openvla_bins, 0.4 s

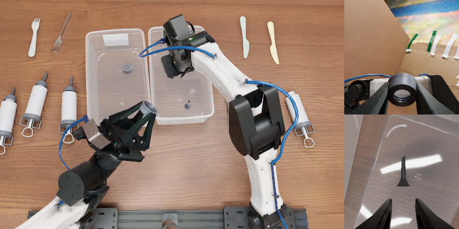R 8 -148 933, -20 6 98, 91 -36 21, 30. L -51 -5 567, 62 -71 -33, 47 68 -56, 32. Camera 892, 4 -32 -95

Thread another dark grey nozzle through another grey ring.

128 128 128 128 128 128 78 130 132 121 139 129 132 66
